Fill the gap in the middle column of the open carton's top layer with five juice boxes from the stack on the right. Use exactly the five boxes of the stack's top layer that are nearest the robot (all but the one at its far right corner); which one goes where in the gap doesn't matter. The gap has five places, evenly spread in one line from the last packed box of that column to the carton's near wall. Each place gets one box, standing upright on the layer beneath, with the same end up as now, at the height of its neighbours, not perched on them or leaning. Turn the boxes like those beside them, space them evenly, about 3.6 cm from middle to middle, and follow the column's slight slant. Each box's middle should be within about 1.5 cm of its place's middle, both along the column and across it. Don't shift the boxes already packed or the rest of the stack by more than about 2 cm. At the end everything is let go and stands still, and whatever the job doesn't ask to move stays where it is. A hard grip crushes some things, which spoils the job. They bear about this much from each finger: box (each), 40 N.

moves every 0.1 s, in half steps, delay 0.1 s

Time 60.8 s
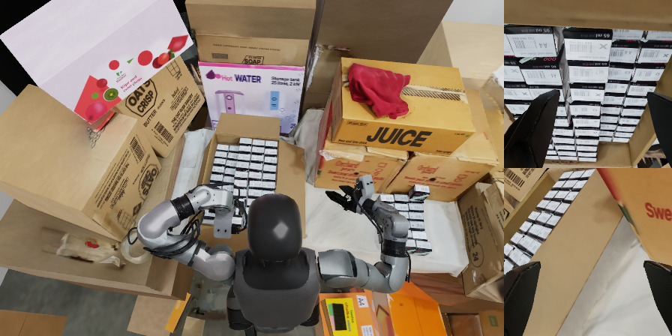C562 R561728348434538565573553543075e587717279 L474728333501598517401499511066e436677303

L442468539
L453480531
L464486525
L480492514
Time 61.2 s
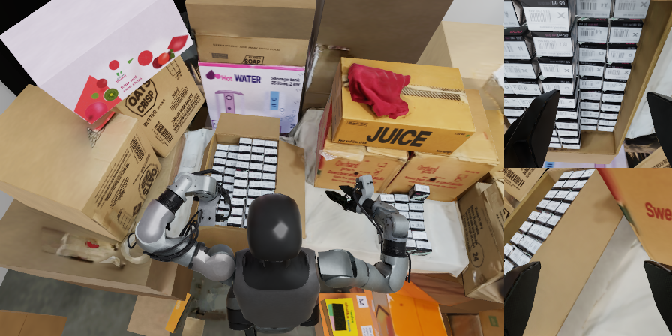C562 R561728348434538565573553543075e587717279 L466724339501599517401499511066e436678301

L491496506
hold
hold
hold
